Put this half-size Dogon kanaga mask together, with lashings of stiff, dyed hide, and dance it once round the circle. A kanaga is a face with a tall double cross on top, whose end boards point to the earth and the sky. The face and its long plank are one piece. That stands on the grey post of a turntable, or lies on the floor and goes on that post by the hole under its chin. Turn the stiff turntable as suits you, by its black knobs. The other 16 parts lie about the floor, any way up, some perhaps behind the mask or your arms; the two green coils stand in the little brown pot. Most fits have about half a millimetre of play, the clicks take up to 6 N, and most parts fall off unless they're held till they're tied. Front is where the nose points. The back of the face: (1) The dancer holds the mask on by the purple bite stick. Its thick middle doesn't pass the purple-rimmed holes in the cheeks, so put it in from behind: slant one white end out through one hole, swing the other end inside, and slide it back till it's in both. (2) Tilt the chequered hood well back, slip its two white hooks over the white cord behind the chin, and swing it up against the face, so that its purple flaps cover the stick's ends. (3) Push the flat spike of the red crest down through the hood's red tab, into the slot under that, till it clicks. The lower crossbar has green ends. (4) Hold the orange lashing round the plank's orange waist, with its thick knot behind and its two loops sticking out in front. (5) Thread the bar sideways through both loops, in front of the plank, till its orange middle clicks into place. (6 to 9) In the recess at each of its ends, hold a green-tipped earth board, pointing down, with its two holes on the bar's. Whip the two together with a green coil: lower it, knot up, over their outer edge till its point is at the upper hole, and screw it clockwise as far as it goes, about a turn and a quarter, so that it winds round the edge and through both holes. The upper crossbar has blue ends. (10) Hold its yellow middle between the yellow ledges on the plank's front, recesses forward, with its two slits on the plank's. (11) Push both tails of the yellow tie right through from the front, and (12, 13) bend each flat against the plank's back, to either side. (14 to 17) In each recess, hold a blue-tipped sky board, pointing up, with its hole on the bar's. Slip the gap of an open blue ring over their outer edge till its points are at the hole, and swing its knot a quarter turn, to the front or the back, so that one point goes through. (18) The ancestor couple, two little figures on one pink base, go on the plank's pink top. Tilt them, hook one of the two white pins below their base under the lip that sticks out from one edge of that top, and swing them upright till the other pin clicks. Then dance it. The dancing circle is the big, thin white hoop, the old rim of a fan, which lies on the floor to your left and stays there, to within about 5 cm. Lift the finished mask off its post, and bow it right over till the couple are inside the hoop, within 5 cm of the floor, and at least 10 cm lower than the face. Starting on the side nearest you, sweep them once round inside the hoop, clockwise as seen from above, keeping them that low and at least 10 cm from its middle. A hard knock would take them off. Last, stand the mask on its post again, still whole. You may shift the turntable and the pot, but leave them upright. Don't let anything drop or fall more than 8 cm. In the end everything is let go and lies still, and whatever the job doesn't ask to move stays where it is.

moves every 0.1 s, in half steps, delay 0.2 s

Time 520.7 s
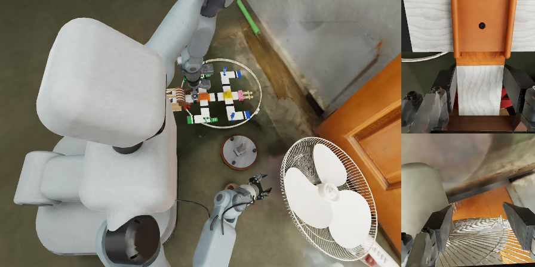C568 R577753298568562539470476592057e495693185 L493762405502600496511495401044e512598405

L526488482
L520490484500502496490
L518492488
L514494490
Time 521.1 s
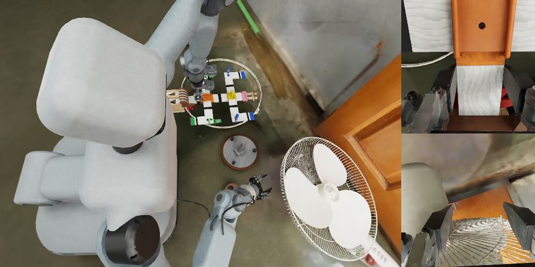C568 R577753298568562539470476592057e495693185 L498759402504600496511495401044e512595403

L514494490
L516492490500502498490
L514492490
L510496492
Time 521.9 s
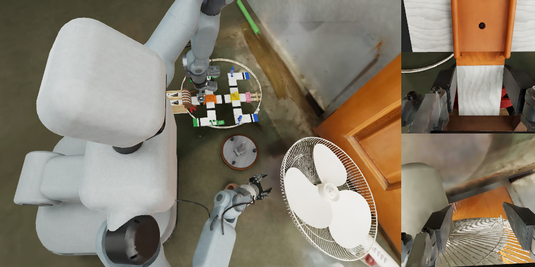C568 R577753298568562539470476592057e495693185 L502757399505600496509495401044e512593401

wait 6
L506500496496500498490e494500506
L520504478490502492490e484504518
L539506457482506486490e471510535
L563504435474508478490e457514549
L585496418467510473490e441522561
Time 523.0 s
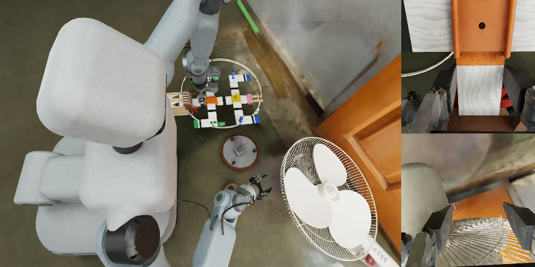C568 R577753298568562539470476592057e495693185 L504758395508599490508490401044e509594404

L600484408461514467490e427532569
L614468402459516459490e415544576
L620450402457516453490e405558576
L620428404457518447490e399570572
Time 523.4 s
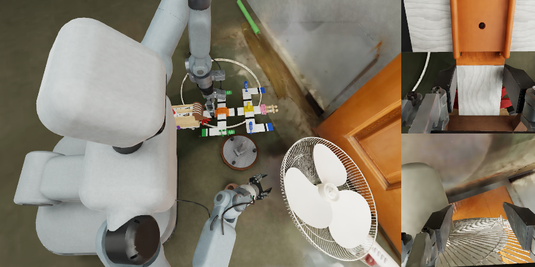C568 R577753298568562539470476592057e495693185 L520756377525590464494465407044e497599416

L616410416459520443490e393584564
L609398428463520441490e389598554
L597390446467520439490e389612542
L581390463473518438490e392624528
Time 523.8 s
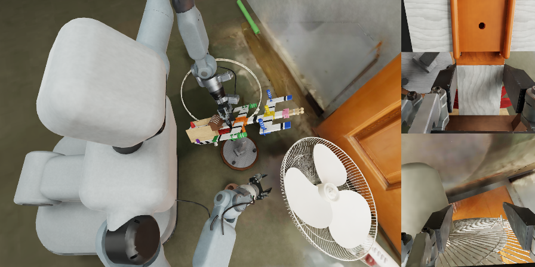C568 R577753298568562539470476592057e495693185 L541741357546561435463446424044e476615430

L568398479479516438490e400632512
L552408487483514440490e412638496
L540424495487510444490e422640479
L528442507491506450490e431636467
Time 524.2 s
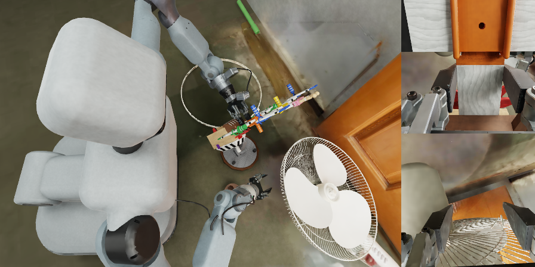C568 R577753298568562539470476592057e495693185 L555721348552525419431457442044e454640435

L522460510495506456490e445630457
L520472510497504460490e459620449
L518486510499500466490e469608445
L514496508501498472490e477594444
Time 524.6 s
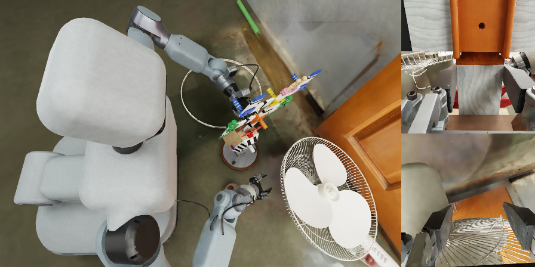C568 R577753298568562539470476592057e495693185 L558712347551504414416480450044e441668428

L512498506502498478490e485578448
L512500504500498484490e493562456
L510500504500498488490e497544466
L506498504500498492490e500526480
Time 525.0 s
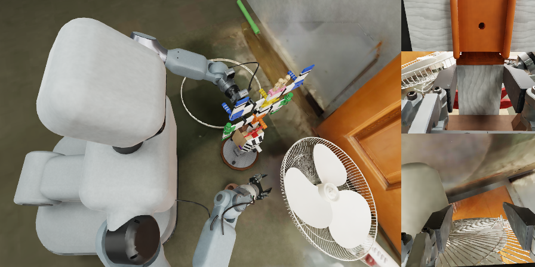C568 R577753298568562539470476592057e495693185 L559713347550497413413495450044e436686418

L506494504e502512492
L504492502
L502492500
L502492500
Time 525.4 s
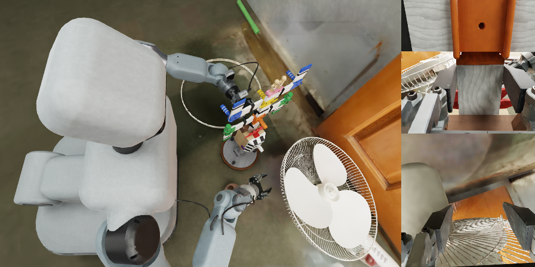C568 R577753298568562539470476592057e495693185 L560714348550496414414499450044e436691414

L502494500
L502494500
L502492500
L502492500
L502492500
L500504502
L500516502498500496490
L500526502
L500526502
L502526504
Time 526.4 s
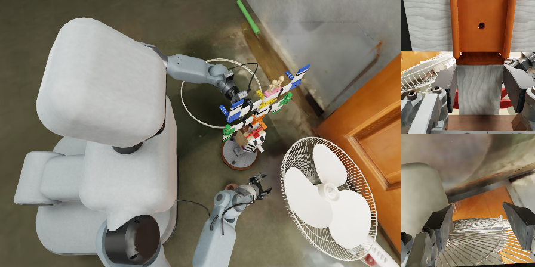C568 R577753298568562539470476592057e495693185 L560716348550494414414500450044e436692413

L502526502
L502534500
L500540500
L500556502
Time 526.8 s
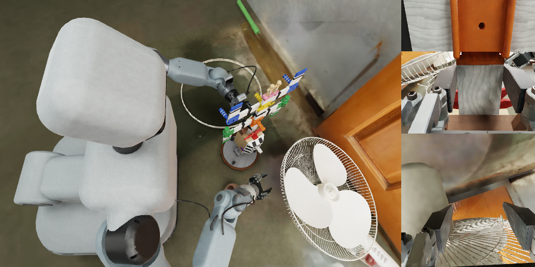C568 R577753298568562539470476592057e495693185 L560722348550494414414500450044e437695411

L502568502
L504544502
L504538502
L504540502
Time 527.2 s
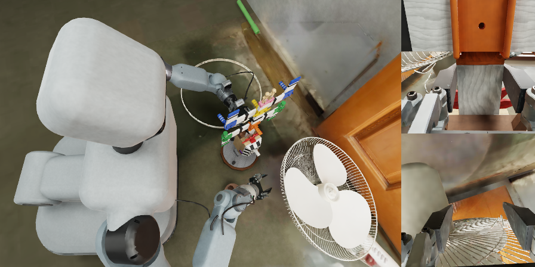C568 R577753298568562539470476592057e495693185 L559733348550494414414500450044e440700407

L500548500
L500540500
L504528502e512520480
L502522500e510518480
